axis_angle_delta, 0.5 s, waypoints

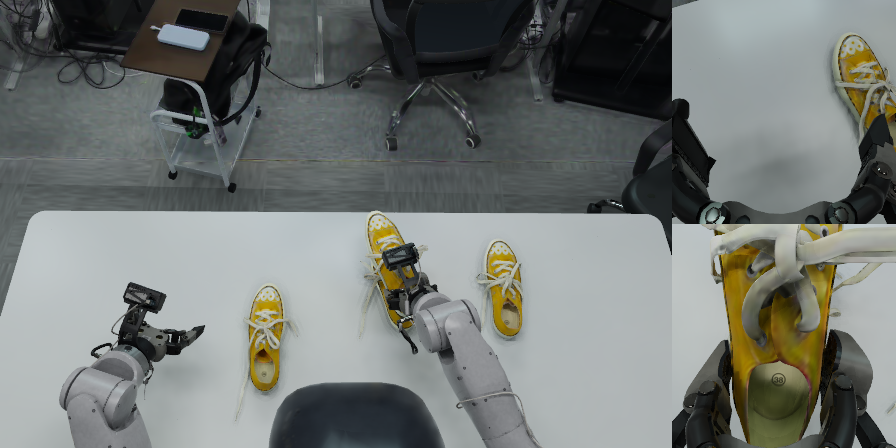R 557 -136 130, 61 23 -76, 35 -94 -1, 72. L 457 334 198, 78 -23 -58, -29 -96 -1, 121. Camera 61 14 1313, 48 0 -88, 2 -100 1

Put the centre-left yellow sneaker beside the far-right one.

right position: -0.7 -9.1 -1.8; rotation: -0.03 0.01 -1.00 14.8; gripper: 3.1
